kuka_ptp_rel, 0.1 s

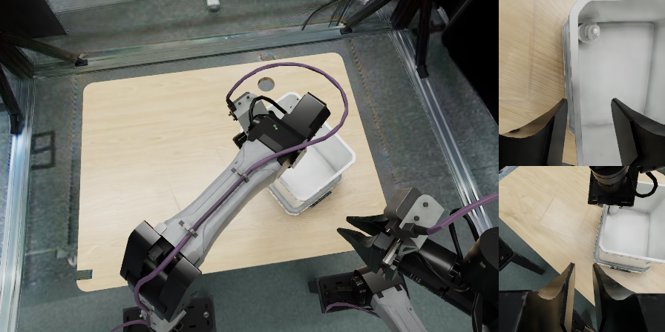R joints 10 27 68 -64 -29 -11, 110 -132 323, 70 62 -36, 66 -75 -2, 19. L joints -48 110 100 -64 -28 -75, 317 -48 155, 51 13 -85, 47 -87 15, 47. Camera 50 35 826, 34 -5 -94, -15 -99 0

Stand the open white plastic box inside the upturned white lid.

R: GRIP(20.1)
L: PTP_REL {A1 1.47, A2 -2.27, A3 0.16, A4 -0.46, A5 1.21, A6 1.40}
L: GRIP(47.5)
